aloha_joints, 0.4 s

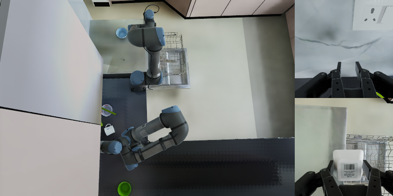R joints -177 -110 -119 -29 90 -3, -105 -867 876, 1 -21 -98, -100 -8 0, 63. L joints -65 -36 -150 -28 68 13, 374 222 1161, 85 -2 -52, -2 -100 2, 32. Camera -76 141 2418, 0 -20 -98, -100 2 0
[-1.137, -0.625, -2.620, -0.497, 1.184, 0.224, 0.37, -3.097, -1.921, -2.077, -0.498, 1.575, -0.049, 0.72]

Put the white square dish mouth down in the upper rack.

[-1.137, -0.625, -2.620, -0.497, 1.184, 0.224, 0.37, -3.262, -2.069, -1.955, -0.366, 1.576, -0.190, 0.26]
